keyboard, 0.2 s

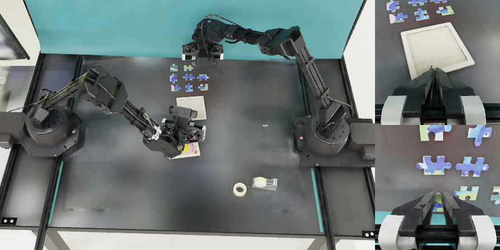R 58 1223 1094, -1 100 1, -100 -1 -4, 7. L 7 1238 854, 21 43 88, 97 -2 -23, 0. Camera 1254, 0 83 56, 100 0 0

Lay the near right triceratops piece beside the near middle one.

R> f1 w1 x7
